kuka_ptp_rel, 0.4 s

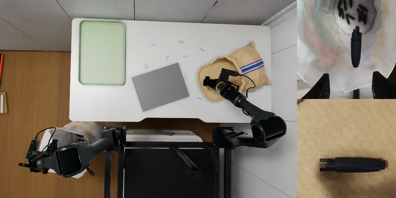R joints 18 102 -39 -40 19 67, 310 -252 45, 35 -8 -93, -20 -98 1, 99. L joints 107 104 -54 5 39 25, -100 615 79, -10 10 -99, 97 -23 -12, 39. Camera 160 190 1116, 4 -6 -100, 2 -100 6

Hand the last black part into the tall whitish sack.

R: PTP_REL {A1 -0.64, A2 3.39, A3 -0.22, A4 -6.85, A5 -2.43, A6 6.62}
R: GRIP(99.7)
L: PTP_REL {A1 0.01, A2 -0.01, A3 -0.05, A4 -0.02, A5 -0.01, A6 0.12}
L: GRIP(43.9)
